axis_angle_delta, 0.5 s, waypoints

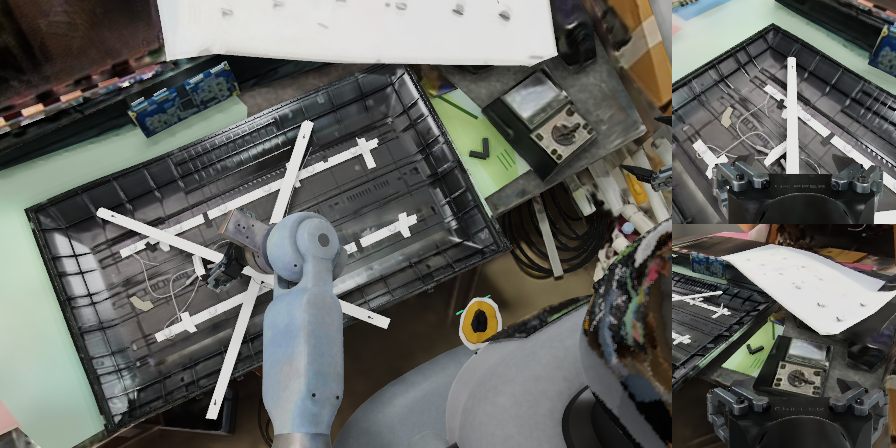R 304 -453 165, 75 32 -58, 40 -91 2, 103. L 494 235 78, 45 37 -81, 64 -77 0, 95. Camera 68 232 1350, 28 -15 -95, -47 -88 0

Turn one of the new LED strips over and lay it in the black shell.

left position: 0.1 0.1 -2.9; rotation: -0.60 0.79 0.15 0.3; gripper: 3.9
